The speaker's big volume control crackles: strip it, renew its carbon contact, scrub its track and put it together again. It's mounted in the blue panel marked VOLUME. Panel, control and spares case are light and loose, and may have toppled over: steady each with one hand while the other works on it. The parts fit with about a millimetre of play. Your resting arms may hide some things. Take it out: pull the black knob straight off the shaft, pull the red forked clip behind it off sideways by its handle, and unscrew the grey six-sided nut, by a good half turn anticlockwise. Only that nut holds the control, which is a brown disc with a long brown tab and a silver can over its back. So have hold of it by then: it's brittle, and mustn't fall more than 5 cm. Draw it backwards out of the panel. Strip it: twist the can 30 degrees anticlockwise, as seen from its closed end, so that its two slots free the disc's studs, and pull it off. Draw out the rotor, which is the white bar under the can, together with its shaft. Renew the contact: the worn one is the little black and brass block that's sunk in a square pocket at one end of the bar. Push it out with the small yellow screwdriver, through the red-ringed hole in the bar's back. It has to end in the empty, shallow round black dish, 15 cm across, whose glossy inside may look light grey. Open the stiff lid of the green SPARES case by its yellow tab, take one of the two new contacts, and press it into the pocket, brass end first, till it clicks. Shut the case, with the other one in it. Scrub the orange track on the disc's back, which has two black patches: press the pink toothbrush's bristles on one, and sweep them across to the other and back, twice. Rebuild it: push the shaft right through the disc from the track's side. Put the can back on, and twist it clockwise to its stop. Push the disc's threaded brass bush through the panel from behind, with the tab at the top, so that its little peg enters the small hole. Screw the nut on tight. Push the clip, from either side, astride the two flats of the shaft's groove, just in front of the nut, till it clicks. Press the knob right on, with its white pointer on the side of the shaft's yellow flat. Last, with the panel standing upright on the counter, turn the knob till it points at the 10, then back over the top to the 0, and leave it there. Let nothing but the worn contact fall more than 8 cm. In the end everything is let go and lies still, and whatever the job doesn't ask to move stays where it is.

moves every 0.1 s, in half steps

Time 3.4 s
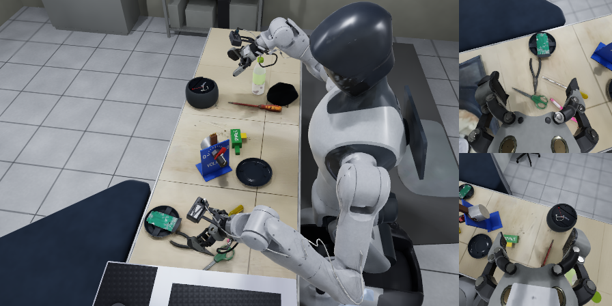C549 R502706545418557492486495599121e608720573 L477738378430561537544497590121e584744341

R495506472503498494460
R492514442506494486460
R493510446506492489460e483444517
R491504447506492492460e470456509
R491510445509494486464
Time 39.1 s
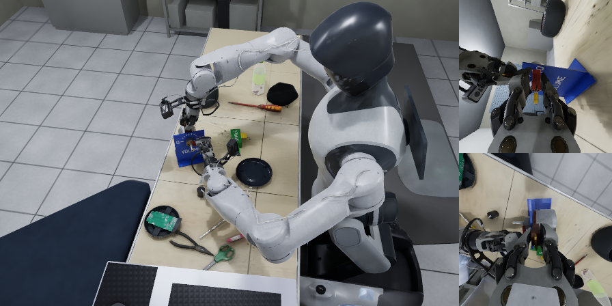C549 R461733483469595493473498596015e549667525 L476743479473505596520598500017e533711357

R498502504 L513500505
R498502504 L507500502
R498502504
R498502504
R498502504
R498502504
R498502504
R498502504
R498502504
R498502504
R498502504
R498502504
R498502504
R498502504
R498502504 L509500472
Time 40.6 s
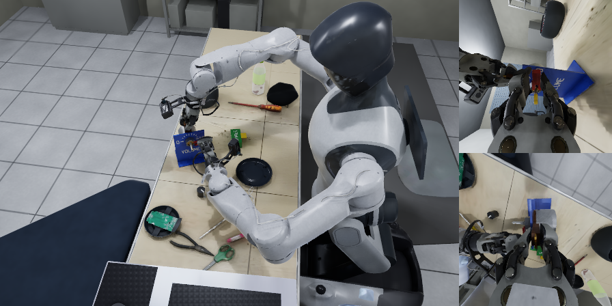C549 R461733483469595493473498596015e549667525 L477743479474505596519598500017e533710355

R498502504 L517500442499500499490
R498502504 L510502446
R498502504 L504508455486498494490
R498502504 L501514449475500488490
R498502504 L493510443471498487490
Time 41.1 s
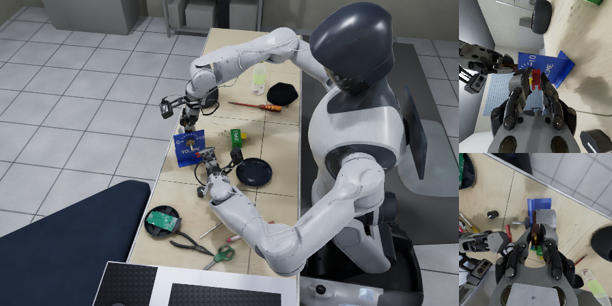C549 R461733483469595493473498596015e549667525 L479746465475520595526596487016e538704345

R498502504 L491510447469496485490
R498502504 L493510452468496486490
R498502504 L491512450468496486490
R498502504 L490510452469496485490
R498502504 L490510452468496486490
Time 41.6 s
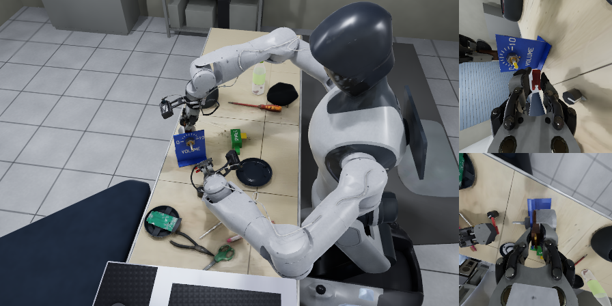C549 R461733483469595493473498596015e549667525 L478751452477551583540583460016e540695340

R498502504 L490510452468496486490e503482494
R498502504 L490512452468496486490e501486499
R498502504 L487510452469494488490
R498502504 L487508452469494488490
R498502504 L490510454468494486490
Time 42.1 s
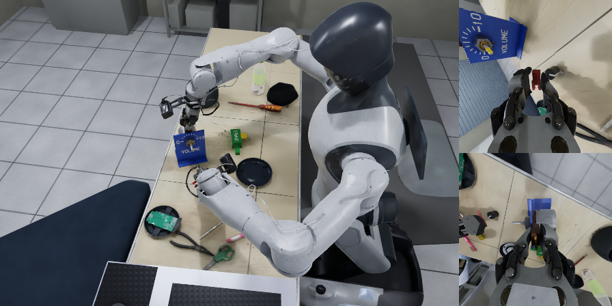C549 R461733483469595493473498596015e549667525 L476756439483577562552561439016e540690340

R498502504 L490514454466494488490
R498502504 L490512454466494488490
R498502504 L491514453466494488490
R498502504 L490514454468494489490e479458533
R498502504 L491514453466494488490e479442542
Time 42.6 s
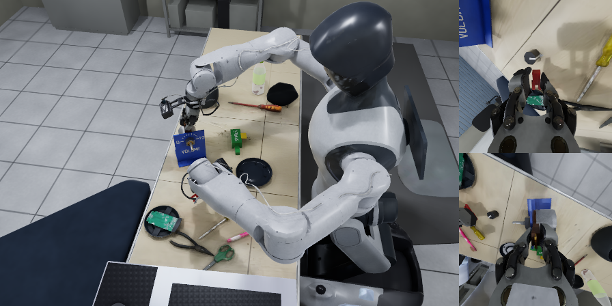C549 R461733483469595493473498596015e549667525 L475760426491593535561533428016e535682347

R498502504 L489514447463494491490
R498502504 L487512449463494491490
R498502504 L490518446463494491490e482416586
R498502504 L487518443462492492490
R498502504 L491510462476496495487
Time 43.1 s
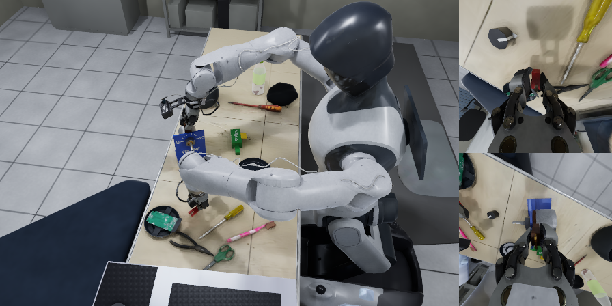C549 R461733483469595493473498596015e549667525 L473765414499600506567505426014e531666364

R498502504 L495518483489498500487
R498502504 L496530490493498498487e493490539
R498502504 L502536493494500497490e492488549
R498502504 L497524489492500500490
R498502504 L497518494
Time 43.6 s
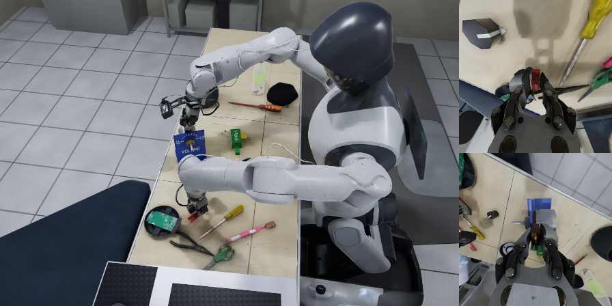C549 R461733483469595493473498596015e549667525 L473771411500600500567500426014e529664372

R498502504 L499516501
R498502504 L500516500e499490531
R498502504 L500512500e500482538
R498502504 L499508496
R498502504 L497510497
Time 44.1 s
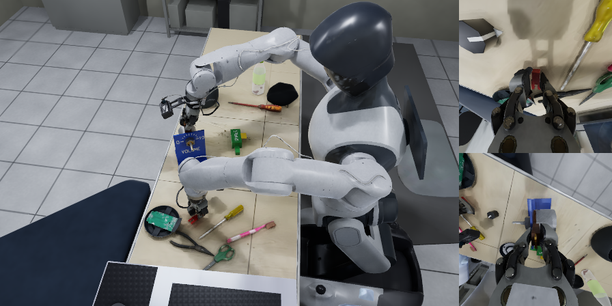C549 R461733483469595493473498596015e549667525 L473774411500600500567500426014e529663377

R498502504 L499512501
R498502504 L500512500e501492530
R498502504 L499506501e501490530
R498502504 L497498497
R498502504 L499498499500500500523
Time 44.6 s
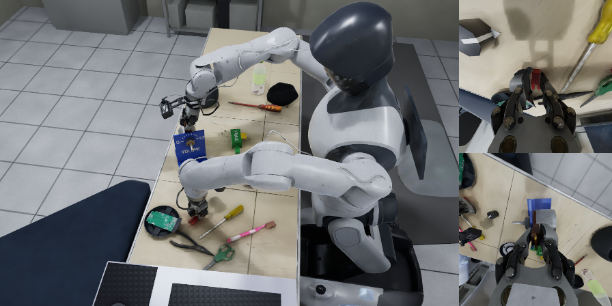C549 R461733483469595493473498596015e549667525 L473776411500600500567499426015e529662381

R498502504 L499500501500500500523
R498502504 L499500501500500500518
R498502504
R498502504
R498502504
R498502504
R498502504
R498502504
R498502504
R498502504
R498502504
R498502504
R498502504
R498502504
R498502504
R498502504
R498502504
R498502504
R498502504
R498502504 L500470500
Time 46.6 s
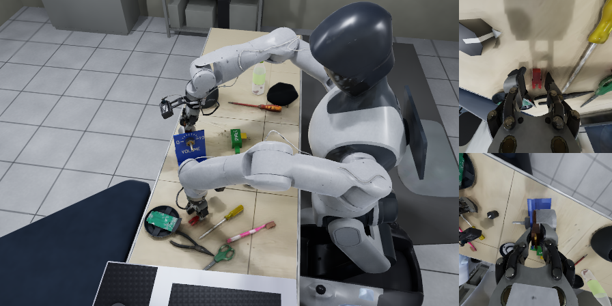C549 R461733483469595493473498596015e549667525 L473775411501600500567499426035e529661381

R498502504 L501440499
R498502504 L494434514510500510516
R498502504 L492444530518500516516e529450484
R498502504 L496464540525500520510e526460475
R498502504 L493476539526500525500
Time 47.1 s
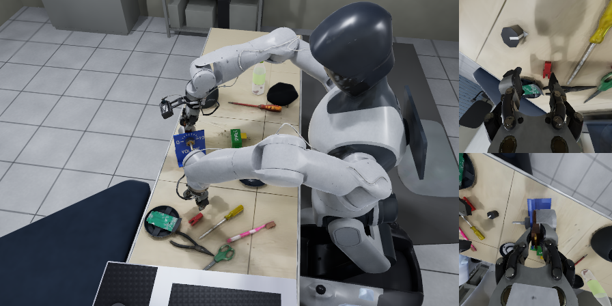C549 R461733483469595493473498596015e549667525 L471763418488598513566518427051e534652376

R498502504 L499484542528500523500
R498502504 L497482549529500522500
R498502504 L499484548529502522500
R498502504 L499484548529502525500
R498502504 L500484547528506523500
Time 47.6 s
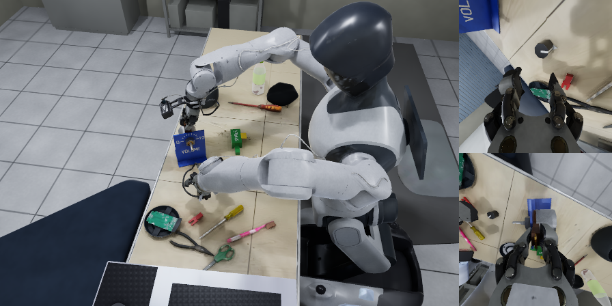C549 R461733483469595493473498596015e549667525 L469758431467586539557551435051e537652366

R498502504 L500484547529508522500e498526458
R498502504 L497488544528512521500e495534460
R498502504 L499490542526514522500
R498502504 L499488542524516522500
R498502504 L500490541522518520500
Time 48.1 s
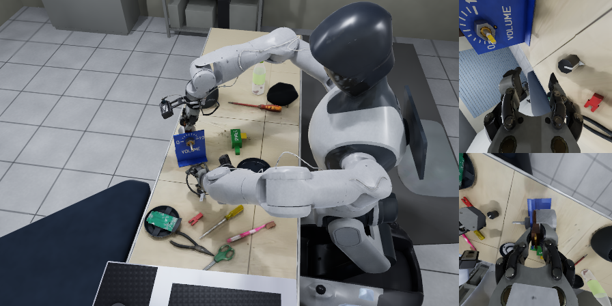C549 R461733483469595493473498596015e549667525 L468753443457565562535576444051e535659360

R498502504 L498490538522520520500
R498502504 L495492532521520522500
R498502504 L496492531519522523500
R498502504 L496492531516522523500
R498502504 L496492531516520523500
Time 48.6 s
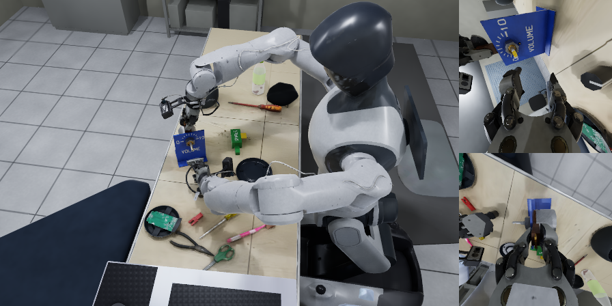C549 R461733483469595493473498596015e549667525 L468750452460543581506589455051e532667360

R498502504 L496490534518520524500e483546505
R498502504 L496494534519520526500e483550508
R498502504 L495492532519518526500
R498502504 L498498518508508514500
R498502504 L497498517510506513500
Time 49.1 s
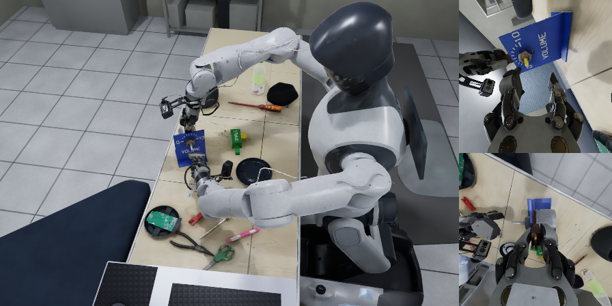C549 R461733483469595493473498596015e549667525 L467747459466524591482593469051e528677363

R498502504 L498490521514510517500e493544498
R498502504 L498498521512510516500e494550494
R498502504 L494494508508504509500
R498502504 L494496506507502507500
R498502504 L497492511507504510500
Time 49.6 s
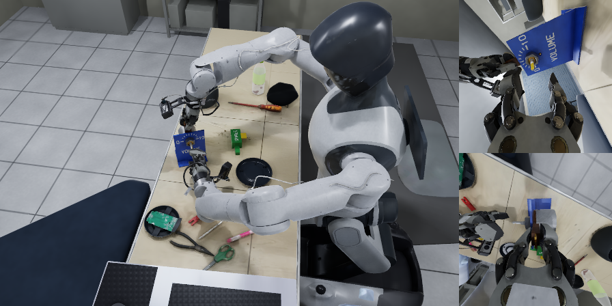C549 R461733483469595493473498596015e549667525 L467746463470512595470593478051e527685364

R498502504 L498498513507504510500e500538492
R498502504 L498494513507504510500e503544486
R498502504 L494494508508502509500
R498502504 L496494507508504509500
R498502504 L498498504504502504500
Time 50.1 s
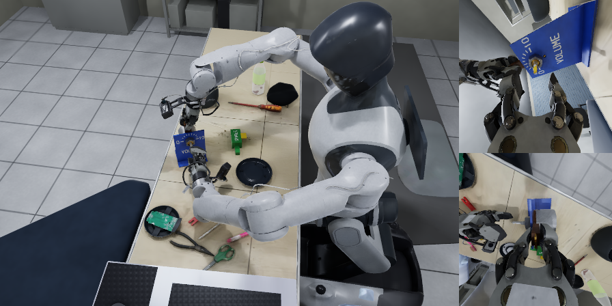C549 R461733483469595493473498596015e549667525 L467745466473505596462591485051e527692363

R498502504 Le503514492
R498502504 Le503510492
R498502504 L499496499
R498502504
R498502504
R498502504
R498502504
R498502504
R498502504
R498502504
R498502504
R498502504
R498502504 L495498521503500503500
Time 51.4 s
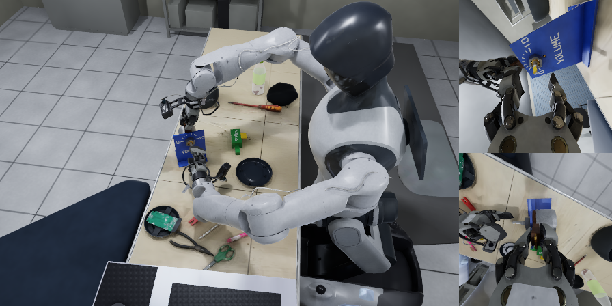C549 R461733483469595493473498596015e549667525 L466745466473504596461591485051e527694363

R498502504 L489496544503498506500
R498502504 L489498552
R498502504 L492500546e497528520
R498502504 L489502538e500532511
R498502504 L491498531
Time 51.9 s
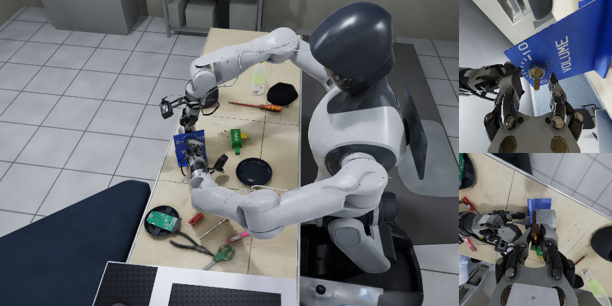C549 R461733483469595493473498596015e549667525 L464744477472503596459590486051e526699369

R498502504 L495500518
R498502504 L497502517
R498502504 L494504517
R498502504 L497502514e503516503
R498502504 L500502506e503514494
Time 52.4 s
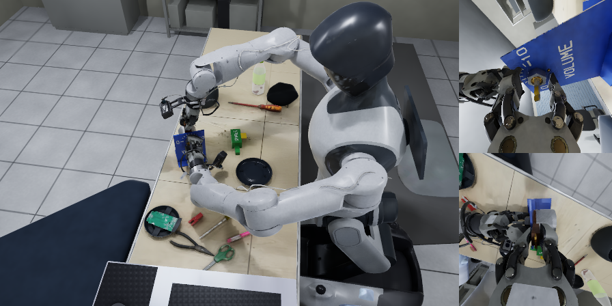C549 R461733483469595493473498596015e549667525 L463744481472503596459590486051e525701372

R498502504
R498502504 L499502499499498501460
R498502504 L500502500499500501460
R498502504 L500500500500500500461
R498502504 L501498501500500500466
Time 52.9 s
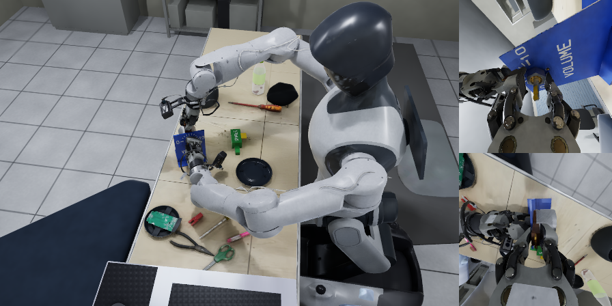C549 R461733483469595493473498596015e549667525 L463745480472503596459590485035e526702371

R498502504 L501498501500500500466
R498502504 L501498501500502500466
R498502504 L501498501514502456490
R498502504 L501498501525500413490
R498502504 L500498500529498400490
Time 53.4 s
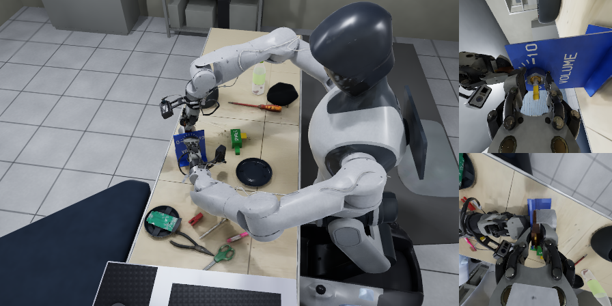C549 R461733483469595493473498596015e549667525 L462745480473504596500600496035e527704369

R498502504 L501498501531500399490
R498502504 L501498501531500399490
R498502504 L499498501531498399490
R498502504 L500498500518498444490e512528492
L501498499505500487490e507516493
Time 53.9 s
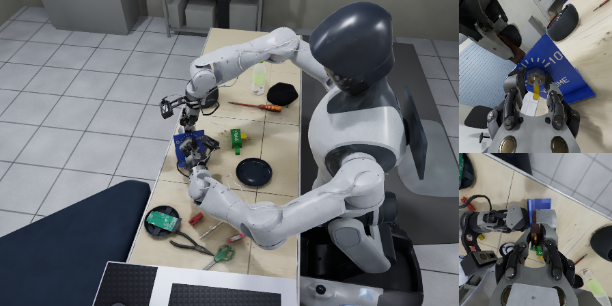C549 R461733483469595494473497596015e549667525 L462746480475502597567573516035e529712367

L501498499512500455490
L501498499525500413490
L500498500529500400490
L500498500531500399490
L500498500531498399490e517538498
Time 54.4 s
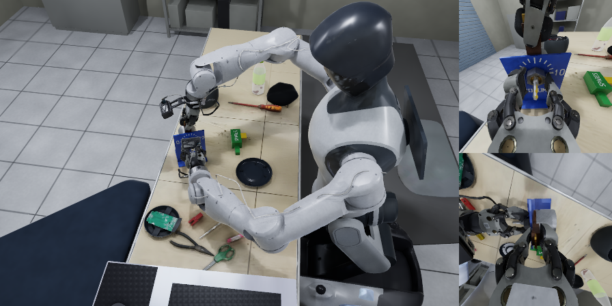C549 R461733483469595494473498596015e549667525 L462748480476500597597497524035e531717366

L500498500529498400490e518538499
L500498500517500442490
L501498499505500487490
L501500499512500458490
L501500499525500416490
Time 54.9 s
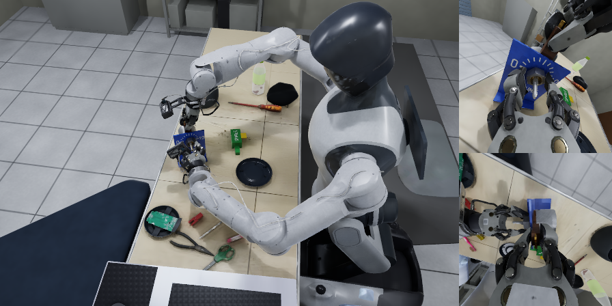C549 R461733483469595494473497596015e549667525 L463748479475499597579442520035e534722365

L500500500528500402490
L501500501528500402490
L501498501529500403490e518536508
L501498501529500403490e522540509
L502498496518498444490
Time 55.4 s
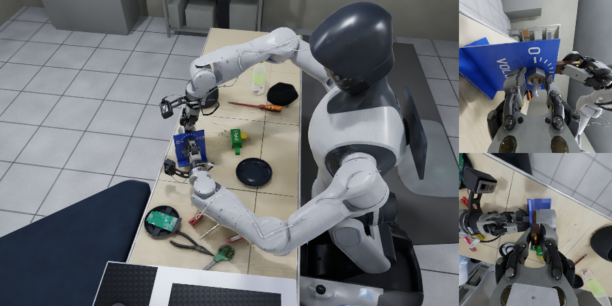C549 R461733483469595494473497596015e549667525 L465748480473498596505400499035e537728366

L503498492506500486490
L503498492
L503500492
L504500490
L503500492
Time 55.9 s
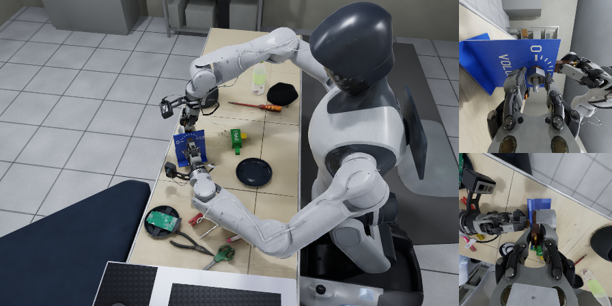C549 R461733483469595494473497596015e549667525 L466748477472498596501400498035e539729364

L502498496
hold
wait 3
R492504524 L509500475
R488508545 L515500447
R483506563 L516504435496498501490
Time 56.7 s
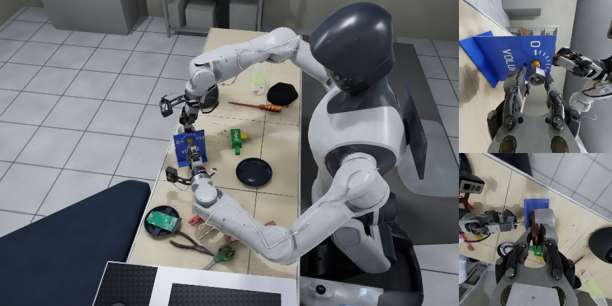C549 R460734487469595493472498596016e549667526 L468748470473498596502400498035e541728358

R483502569 L518504441493500501490
R488498545 L522508460479502504490
R490490515 L523514472467502506490
R493488501 L527510482466504508490
R493488501 L526512484464504506490
